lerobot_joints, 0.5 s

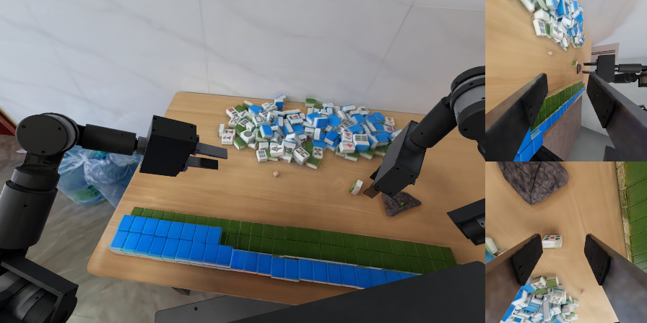R joints 143 -56 54 113 68 -124 13, 388 -414 82, 4 5 -100, -68 73 1, 50. L joints -122 -103 122 -92 -55 80 -39, 490 -28 160, -3 -89 -45, -17 -44 88, 46. Torso joints 467. Base. Head -12 52. Camera 149 -17 589, 60 -13 -79, -20 -98 1
{"right_j1.pos": 142.9, "right_j2.pos": -55.8, "right_j3.pos": 54.2, "right_j4.pos": 112.6, "right_j5.pos": 68.3, "right_j6.pos": -123.6, "right_j7.pos": 12.9, "right_grip.pos": 58, "left_j1.pos": -121.5, "left_j2.pos": -103.0, "left_j3.pos": 121.6, "left_j4.pos": -92.2, "left_j5.pos": -54.8, "left_j6.pos": 80.1, "left_j7.pos": -38.8, "left_grip.pos": 53, "t1.pos": 467.1, "forward.pos": 0.0, "left.pos": 0.0, "turn_left.pos": 0.0, "pan.pos": -12.0, "tilt.pos": 51.9}

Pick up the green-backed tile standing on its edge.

{"right_j1.pos": 142.9, "right_j2.pos": -55.8, "right_j3.pos": 54.2, "right_j4.pos": 112.6, "right_j5.pos": 68.3, "right_j6.pos": -123.6, "right_j7.pos": 12.9, "right_grip.pos": 57, "left_j1.pos": -121.5, "left_j2.pos": -103.0, "left_j3.pos": 121.6, "left_j4.pos": -92.2, "left_j5.pos": -54.8, "left_j6.pos": 80.1, "left_j7.pos": -38.9, "left_grip.pos": 53, "t1.pos": 467.1, "forward.pos": 17.1, "left.pos": -5.9, "turn_left.pos": 0.6, "pan.pos": -12.0, "tilt.pos": 51.8}
